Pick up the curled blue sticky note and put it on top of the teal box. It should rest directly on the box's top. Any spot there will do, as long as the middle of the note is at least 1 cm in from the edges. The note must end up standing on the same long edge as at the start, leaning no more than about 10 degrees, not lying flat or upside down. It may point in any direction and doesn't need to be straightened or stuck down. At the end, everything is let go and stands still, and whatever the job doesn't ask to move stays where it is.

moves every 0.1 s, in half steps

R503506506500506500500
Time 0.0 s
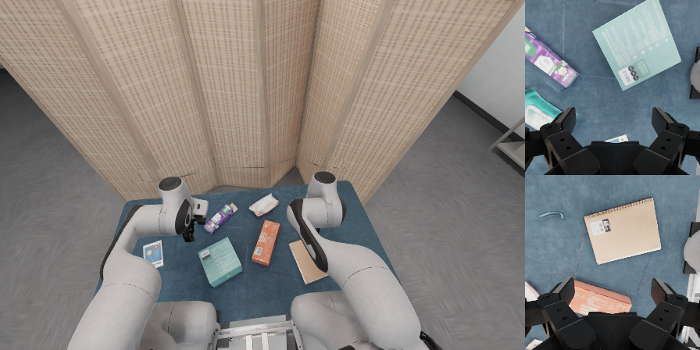C550 R551718354501600495508494400085e558630240 L425717349499600499505499400085e432630232

R507512513500512500500
R513528528500526500500
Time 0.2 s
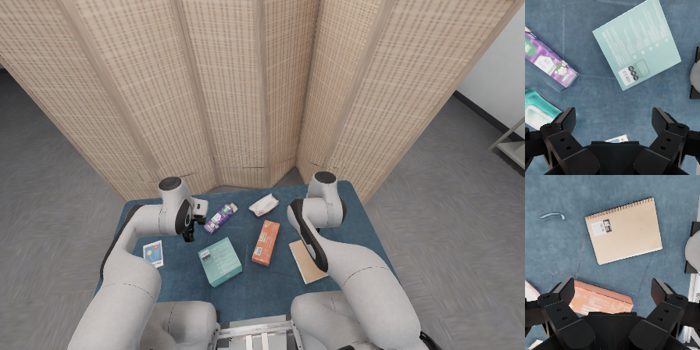C550 R551718355501600496506496400085e558630240 L425717349499600499505499400085e432630232

R517542540500536500500
R524564555498550500500
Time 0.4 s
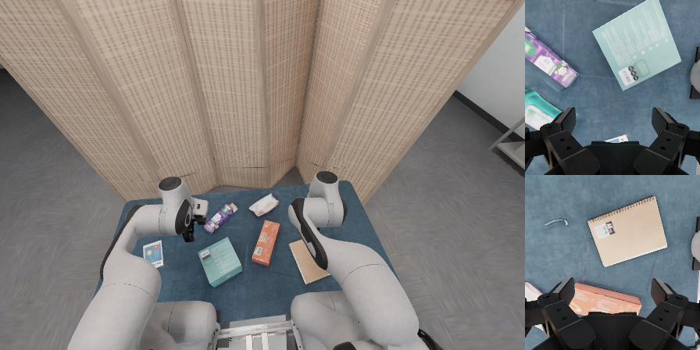C550 R553719358501600497497498400085e557629242 L425717349499600499505499400085e432630232

R526582568496562500500
R528596574496570500500
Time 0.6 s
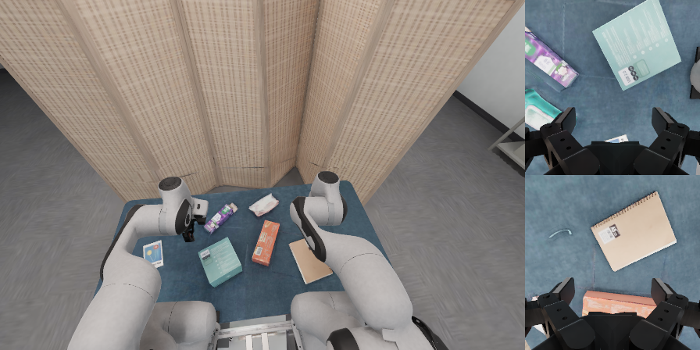C550 R556724362501600499481499402085e556627248 L425717349499600499505499400085e432630232

R527600580496572502500
R527600582496574502500
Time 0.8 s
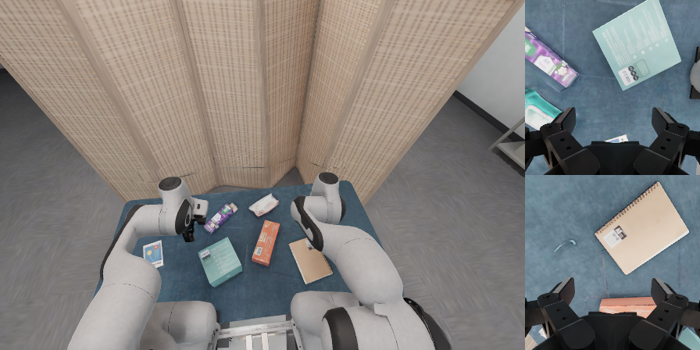C550 R558731367501600499464499407085e554624256 L425717349499600499505499400085e432630232

R526598584496574502500
R524596585496574502500
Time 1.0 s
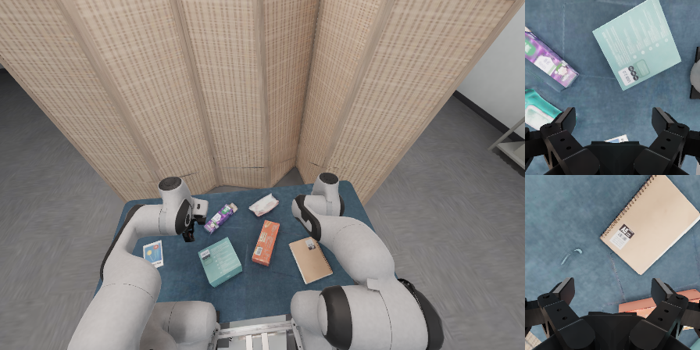C550 R561737372501600499447500415085e554623265 L425717349499600499505499400085e432630232

R524596585496574502500
R522600585498576502500
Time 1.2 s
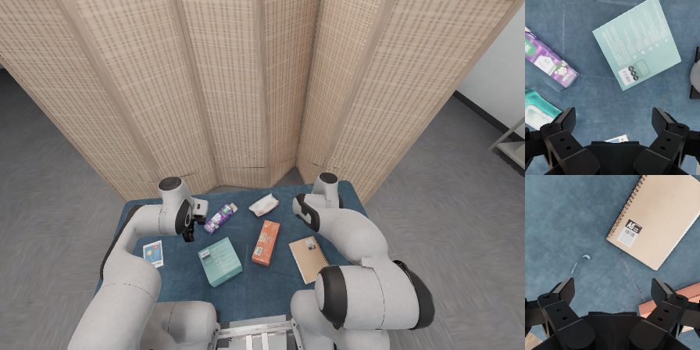C550 R563743378501600500432500426085e554622274 L425717349499600499505499400085e432630232

R522602583498576504500
R521602577498572504500
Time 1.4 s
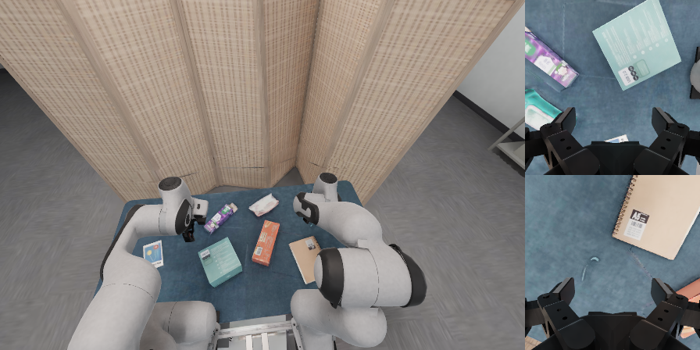C550 R566749383501600500420501440085e555623284 L425717349499600499505499400085e432630232

R520600571498568502500
R515592562498562502500
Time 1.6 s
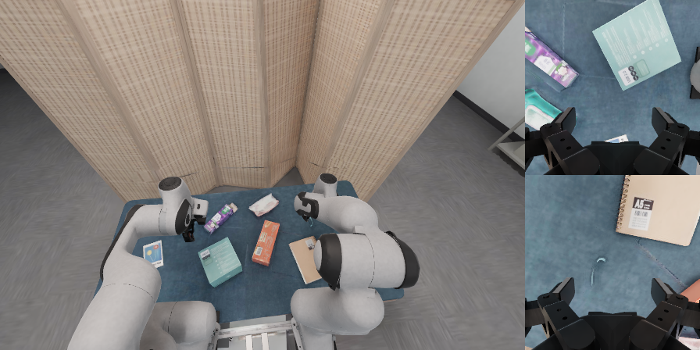C550 R567756387500600500411500455085e557624292 L425717349499600499505499400085e432630232

R512586556498554502500
R509574545498544500500
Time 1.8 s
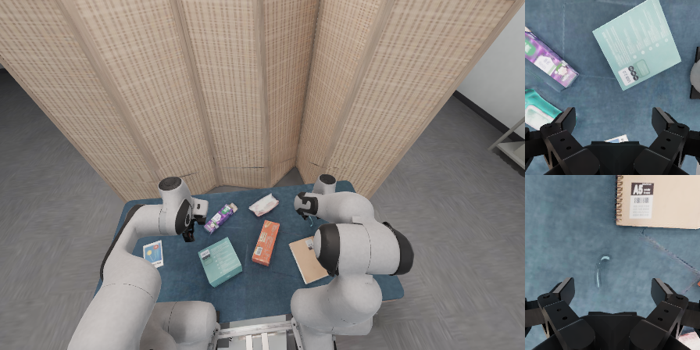C550 R568761391500600500406500467085e558626299 L425717349499600499505499400085e432630232

R510564537500538500500
R509552529500526500500
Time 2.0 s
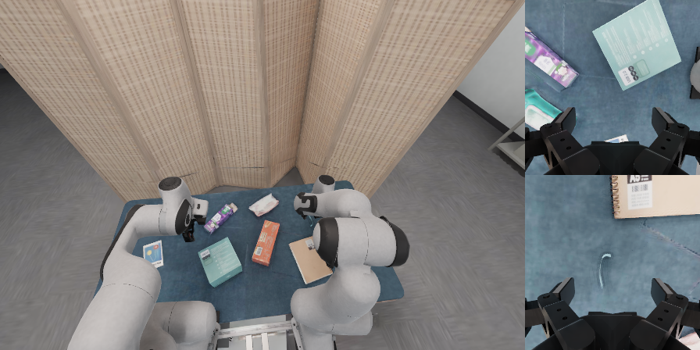C550 R568765393500600500403500475085e559628303 L425717349499600499505499400085e432630232

R510544521498514500500
R508532515498508500500
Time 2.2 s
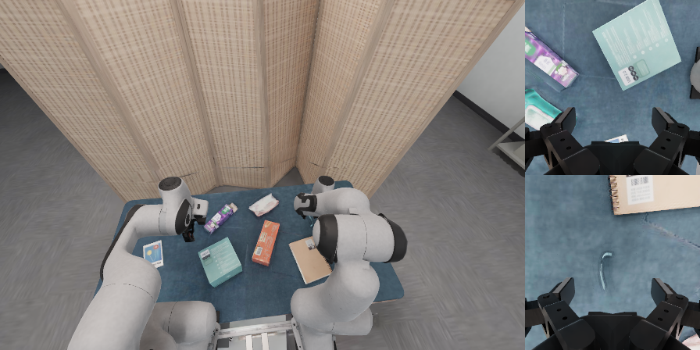C550 R569767394500600500402500478085e559628306 L425717349499600499505499400085e432630232

R507522513
R505518511
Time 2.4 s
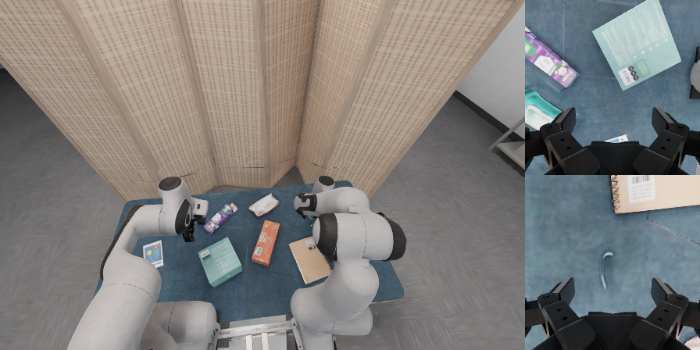C550 R569768394499600500402500479085e559629306 L425717349499600499505499400085e432630232

R503514508
R503514506
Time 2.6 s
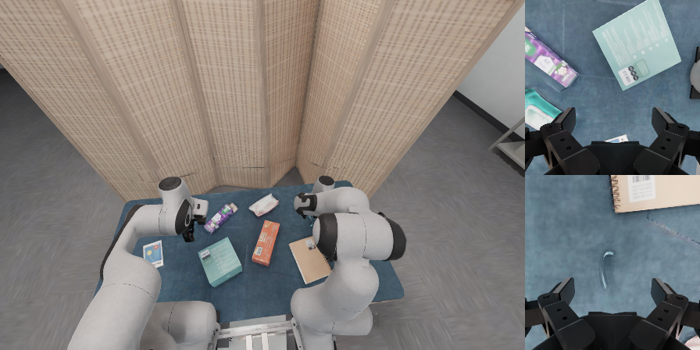C550 R569768394499600500402500479085e559629307 L425717349499600499505499400085e432630232

R503516506
R503516506
R503516506
R503516506
R503516506
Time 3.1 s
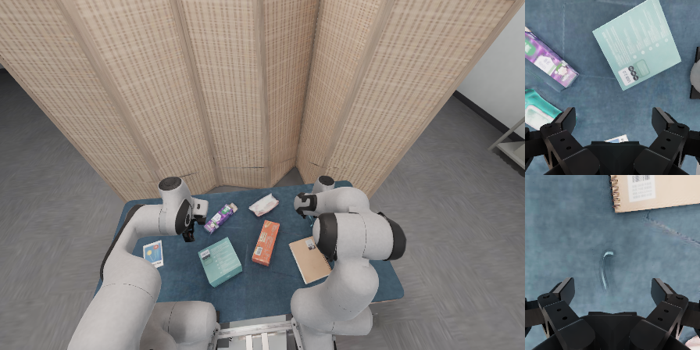C550 R569768395499600500402500480085e559629307 L425717349499600499505499400085e432630232

R503514506
R504512504
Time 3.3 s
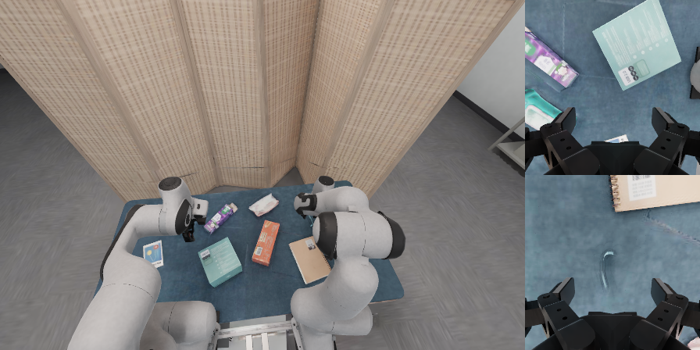C550 R569769395499600500402499480085e560630308 L425717349499600499505499400085e432630232

R502506502
hold
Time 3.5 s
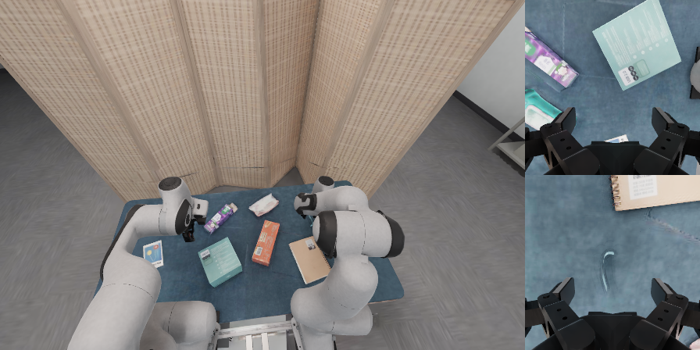C550 R569770395499600500402499481085e560630309 L425717349499600499505499400085e432630232

hold
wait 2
R508506501500500498492
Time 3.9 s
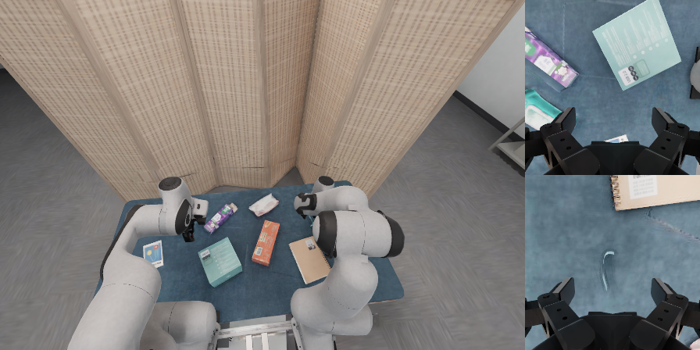C550 R569770395499600500402499481085e560630309 L425717349499600499505499400085e432630232

R514514502500498498492
R520534500500498498483
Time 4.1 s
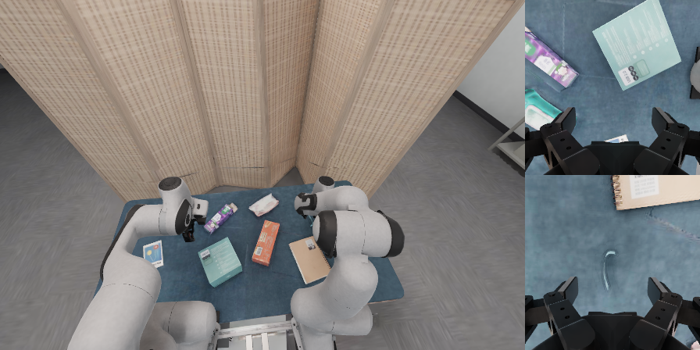C550 R570770395500600500402500481077e560630309 L425717349499600499505499400085e432630232

R524554501500498500490
R520564500498498500483
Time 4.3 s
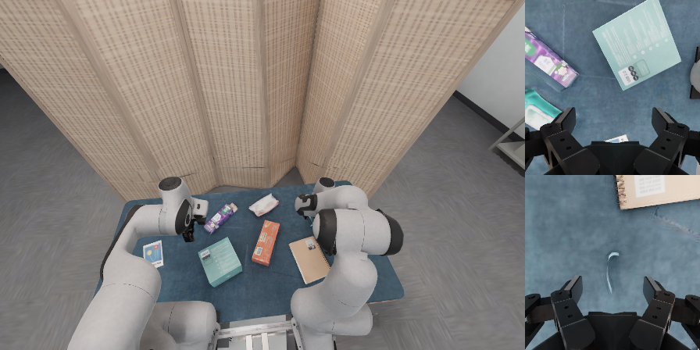C550 R572773395500600500402500482068e561631311 L425717349499600499505499400085e432630232

R516568500498496500491
R510560501498494500484
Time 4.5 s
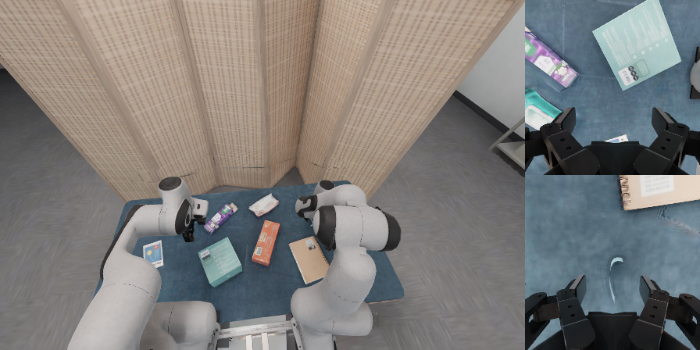C550 R572778395500600500402500482060e562633315 L425717349499600499505499400085e432630232

R507548505500494500491
R505534505500494500492
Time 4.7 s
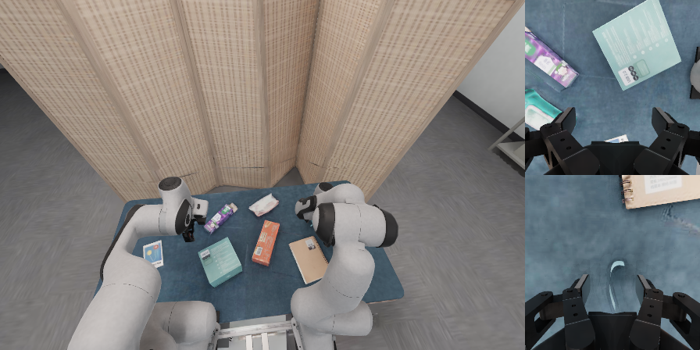C550 R573782395500600500402499482052e562635318 L425717349499600499505499400085e432630232

R505522505500494500500
R506510503500494500500
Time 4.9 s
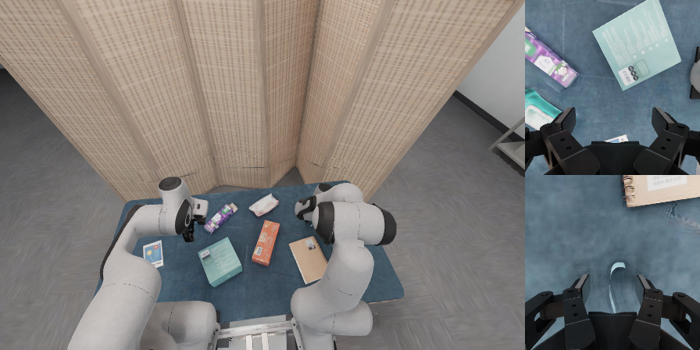C550 R573784395499600499402499482052e562636319 L425717349499600499505499400085e432630232

R506504503500494498500
R506500503500494498500
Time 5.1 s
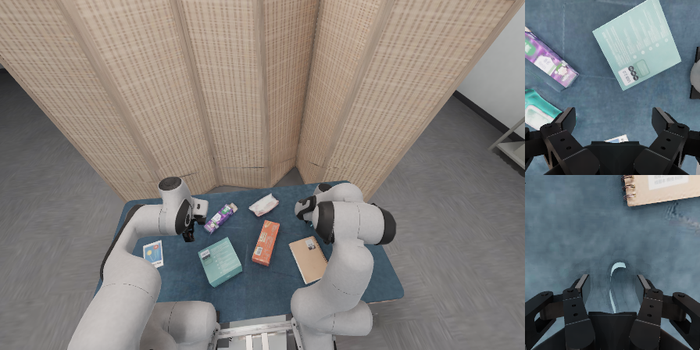C550 R573784395500600499402499482052e562636320 L425717349499600499505499400085e432630232

R506500501
hold
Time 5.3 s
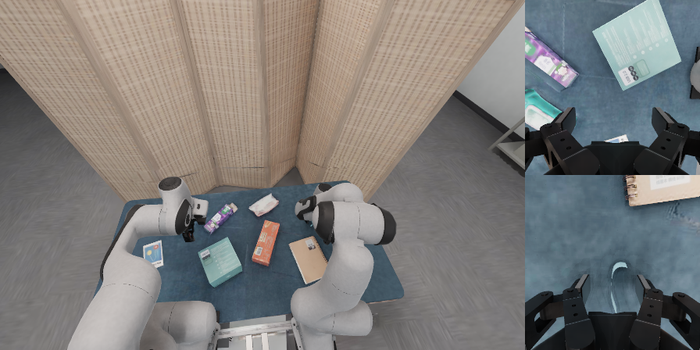C550 R573784395500600499402500482052e562636320 L425717349499600499505499400085e432630232

hold
hold
R502500500500496500460
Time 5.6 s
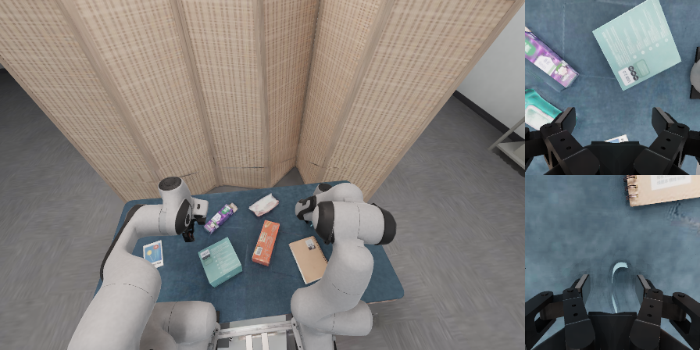C550 R573784395500600499402500481051e562636320 L425717349499600499505499400085e432630232

R502500500500496500460
R500500500500496500460
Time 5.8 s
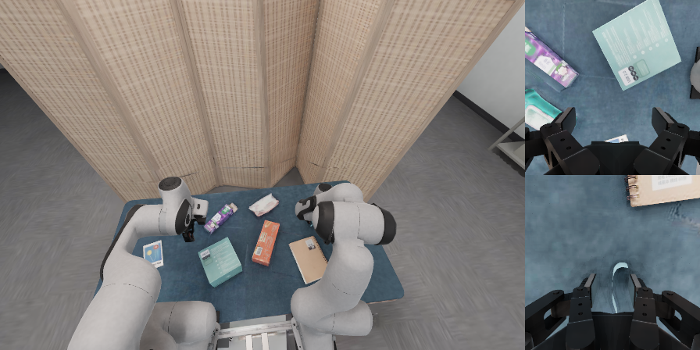C550 R573784395500600499402500481029e562636320 L425717349499600499505499400085e432630232

R500500500500496500464
R500500500500498500478
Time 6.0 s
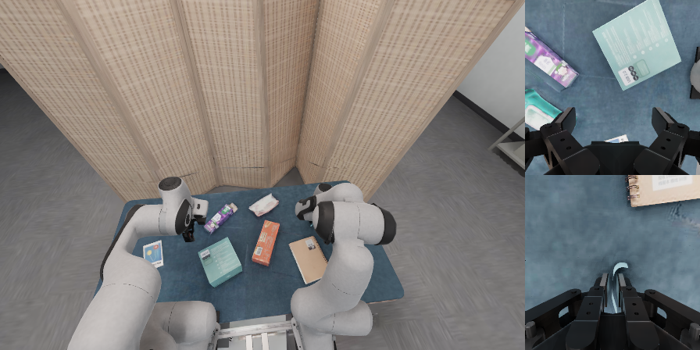C550 R573784395500600499402500481006e562636320 L425717349499600499505499400085e432630232

R500500500500498500489
hold
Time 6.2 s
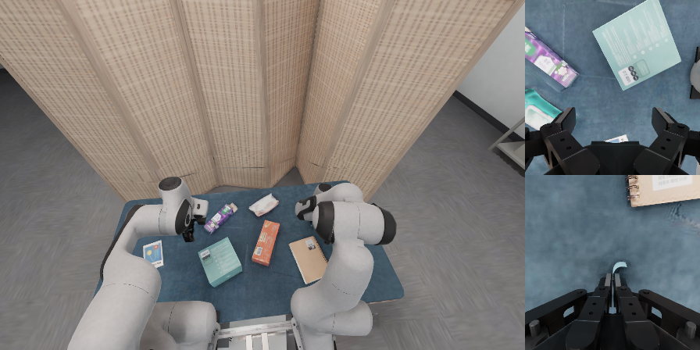C550 R573784395500600499402500481002e562636320 L425717349499600499505499400085e432630232

hold
hold
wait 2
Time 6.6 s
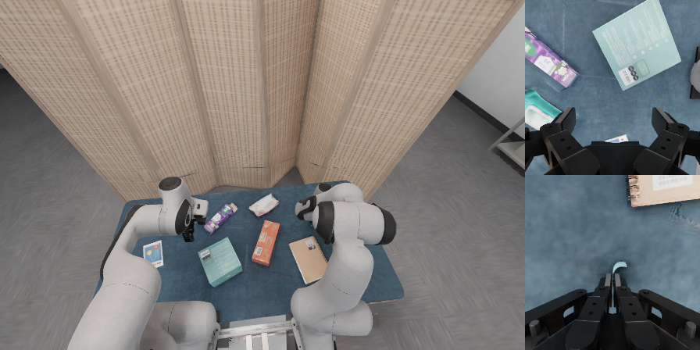C550 R573784395500600499402500480002e562636320 L425717349499600499505499400085e432630232

hold
hold
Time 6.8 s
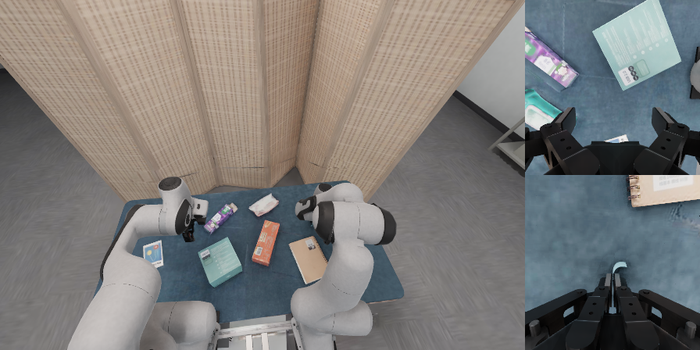C550 R573784395500600499402500480002e562636320 L425717349499600499505499400085e432630232

R500490500
R500480502
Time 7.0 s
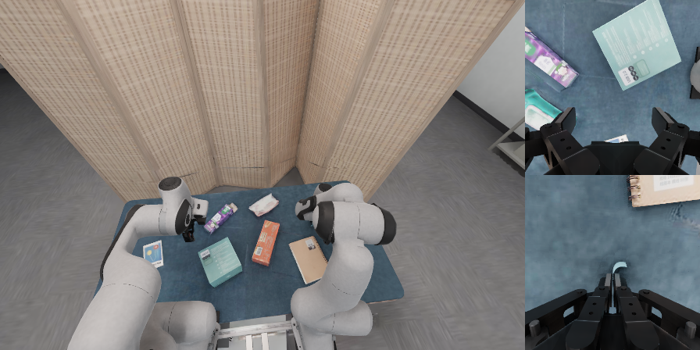C550 R573784395500600499402500480002e562636320 L425717349499600499505499400085e432630232

R498454500
R496430498
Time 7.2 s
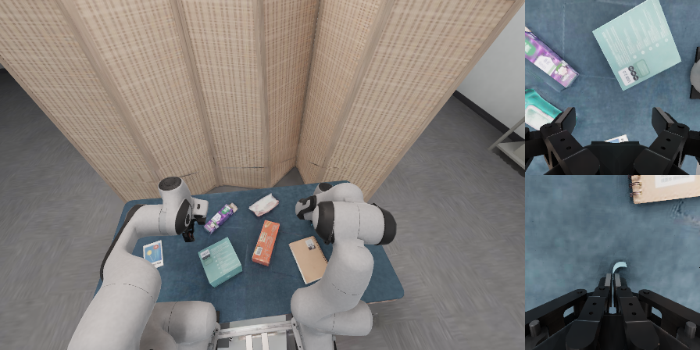C550 R574783397500600500402500480002e562636319 L425717349499600499505499400085e432630232

R487394488
R478366479
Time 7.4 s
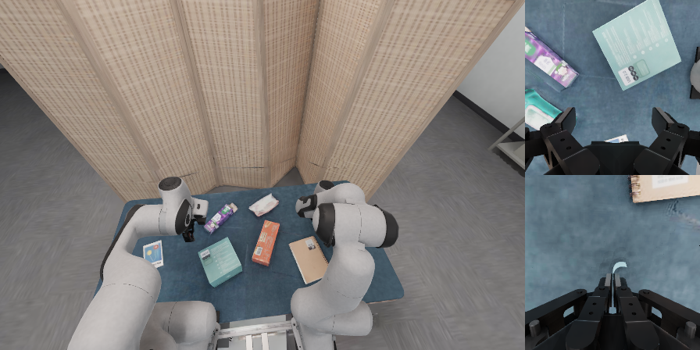C550 R573778397500600500402500479002e562634316 L425717349499600499505499400085e432630232

R463354469
R452352462
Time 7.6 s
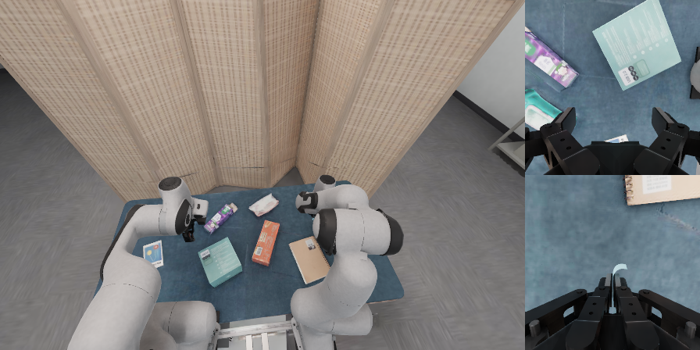C550 R572768398501600500402501478002e560630309 L425717349499600499505499400085e432630232

R443378453
R438404444
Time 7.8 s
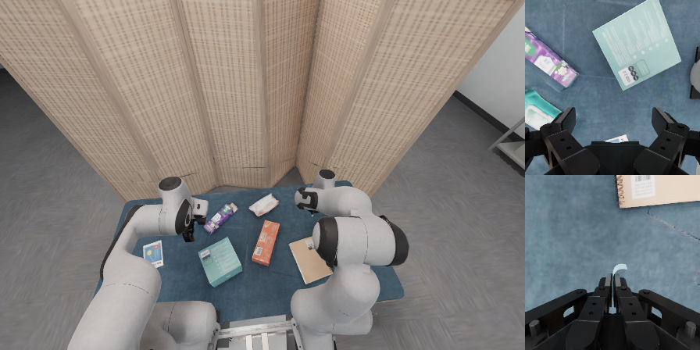C550 R569758397501600501403501477002e558627302 L425717349499600499505499400085e432630232

R446438445498506502498
R454462448498506504498
